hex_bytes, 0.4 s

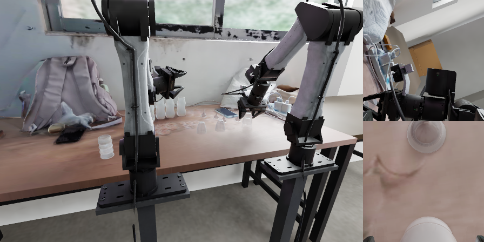R 305 267 802, -8 89 45, 99 2 14, 61. L 1 93 732, 79 -9 61, 14 -94 -31, 61. Camera 324, 0 34 94, 100 0 0

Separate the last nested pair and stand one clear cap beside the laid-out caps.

80280B8068077FD8065F08008008008008008005E8
